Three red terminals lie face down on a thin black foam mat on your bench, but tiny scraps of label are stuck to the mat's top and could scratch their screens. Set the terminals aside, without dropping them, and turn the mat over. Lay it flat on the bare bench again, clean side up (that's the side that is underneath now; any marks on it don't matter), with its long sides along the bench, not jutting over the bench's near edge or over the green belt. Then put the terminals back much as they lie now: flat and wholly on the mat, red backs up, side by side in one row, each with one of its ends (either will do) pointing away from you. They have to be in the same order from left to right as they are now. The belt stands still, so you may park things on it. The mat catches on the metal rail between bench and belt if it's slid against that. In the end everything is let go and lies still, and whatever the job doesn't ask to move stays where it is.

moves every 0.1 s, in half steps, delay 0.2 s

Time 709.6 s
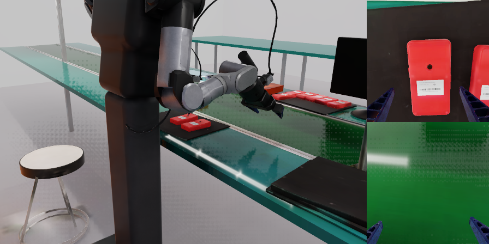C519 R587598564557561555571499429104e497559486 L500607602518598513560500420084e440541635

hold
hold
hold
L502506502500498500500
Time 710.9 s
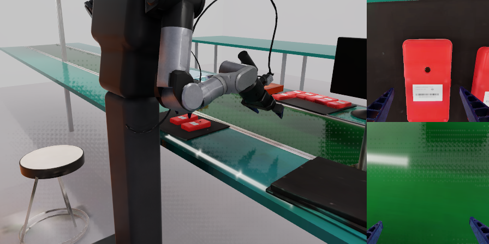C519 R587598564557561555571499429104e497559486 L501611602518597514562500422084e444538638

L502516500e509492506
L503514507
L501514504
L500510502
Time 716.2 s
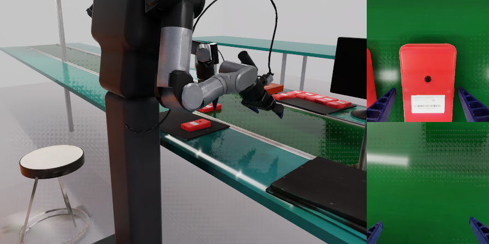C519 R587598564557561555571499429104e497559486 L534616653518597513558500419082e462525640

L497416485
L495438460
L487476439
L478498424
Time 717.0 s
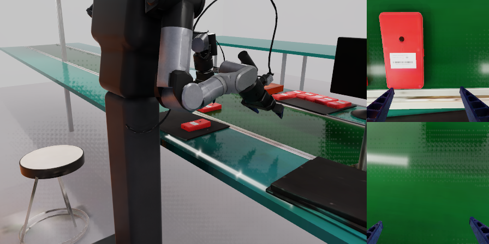C519 R587598564557561555571499429104e497559486 L531604639519597513558500419085e458523644

L484504448
L484504448500504500500e496522489
L479504439e497526485
L478504424
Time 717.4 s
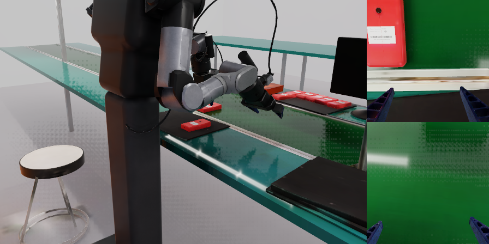C519 R587598564557561555571499429104e497559486 L527604628518597513558500419085e457525643

L483502450
L483502450
L479502441
L476504426
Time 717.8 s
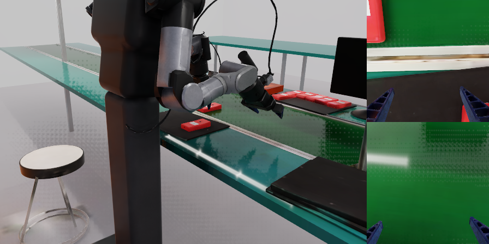C519 R587598564557561555571499429104e497559486 L523605616519597513558500418085e457529640

L483504450
L483504450
L481502441
L477504428
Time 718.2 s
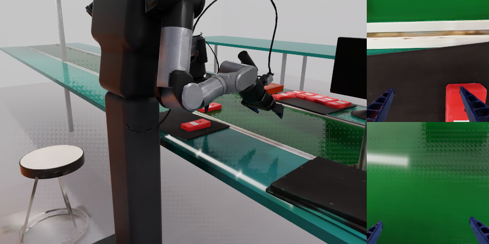C519 R587598564557561555571499429104e497559486 L520605604519597513558500418085e458533636

L483502450
L484502458e520494492
L487502463e523488494
L490500466
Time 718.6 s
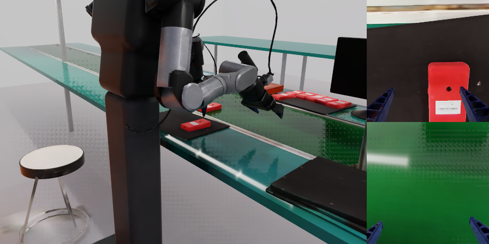C519 R587598564557561555571499429104e497559486 L516606592518597513558500418085e461536632

L493500472
L494500478
L493500482e518486499
L495500485e520480502
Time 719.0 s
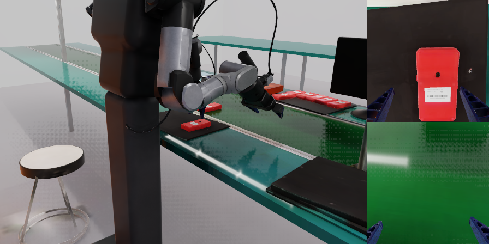C519 R587598564557561555571499429104e497559486 L514606586519597513557500418085e465535630

L498498487
L497500485
L496500487
L498500491e516484501
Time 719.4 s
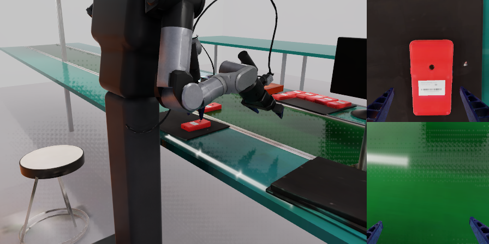C519 R587598564557561555571499429104e497559486 L513606583518597513557500418085e467533630

L499500496e513482505
hold
hold
hold
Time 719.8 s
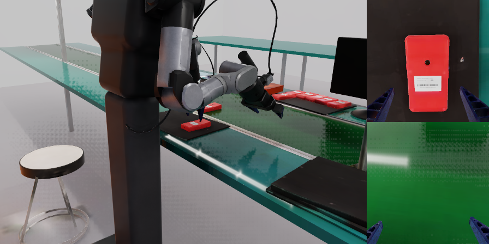C519 R587598564557561555571499429104e497559486 L512606581518597513557500418085e469532629

L502506502
L504512503
L504514503
L502516500
L502516498e508492502
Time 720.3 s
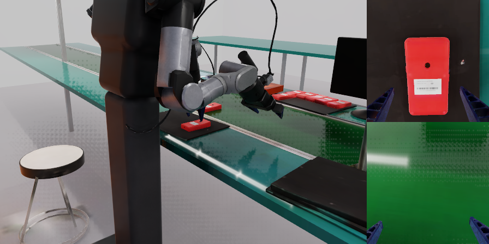C519 R587598564557561555571499429104e497559486 L513608581519597513557500418085e470532629

L502516500e508490502
L504508503
L502510502
L504512501
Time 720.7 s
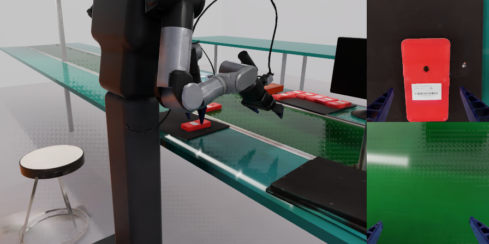C519 R587598564557561555571499429104e497559486 L513611581518597513557500418085e470531629

L502514500
L500516500
L500516500
L502516500
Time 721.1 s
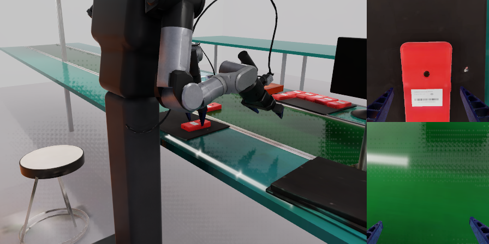C519 R587598564557561555571499429104e497559486 L514613582519597513557500418085e470531629

L500510500
L498506500
hold
hold
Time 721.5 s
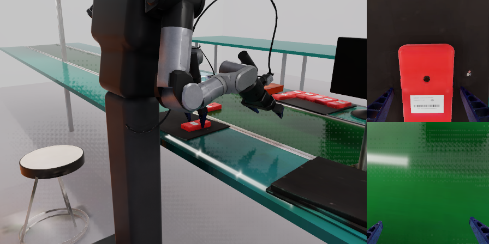C519 R587598564557561555571499429104e497559486 L514615582519597513557500418085e470532628

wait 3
L500500498498500502460
L500500500500500502460
L502498502500500500460
L502498502500500500460
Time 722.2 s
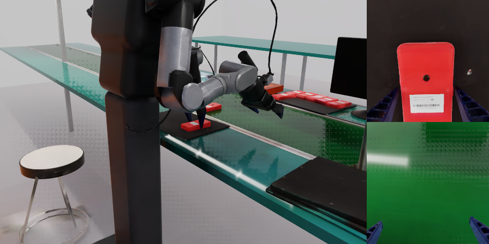C519 R587598564557561555571499429104e497559486 L514616582518598513557500418066e470532628

L502498502500500500460
L502498502500500500460
L503468505
L507438507
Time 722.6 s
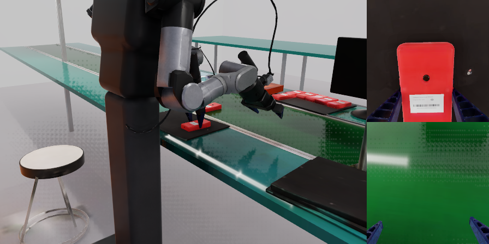C519 R587598564557561555571499429104e497559486 L514616582518598512557500418061e470532628

L527442530
L540464548
L539478552
L539486550
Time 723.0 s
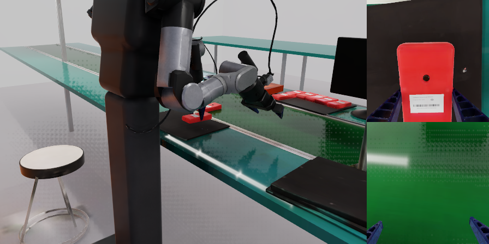C519 R587598564557561555571499429104e497559486 L516607586517598512556500417061e471528631

L542494557
L545496564
L545496564
L547496564
